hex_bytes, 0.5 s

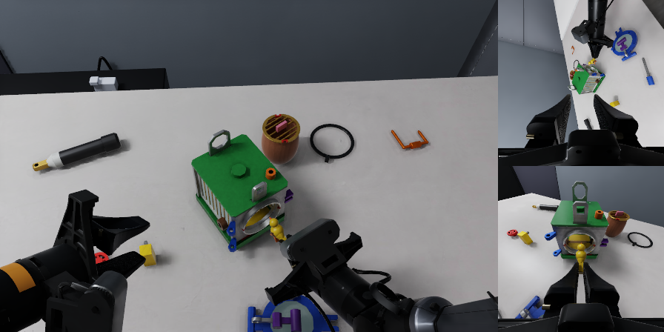R 64 634 303, -47 50 72, 84 0 55, 8. L -132 451 217, 55 54 64, -20 83 -53, 40. Camera 719, 0 81 59, 100 0 0

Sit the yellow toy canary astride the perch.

7FC7FC858800800800FFF80080080080080080097E
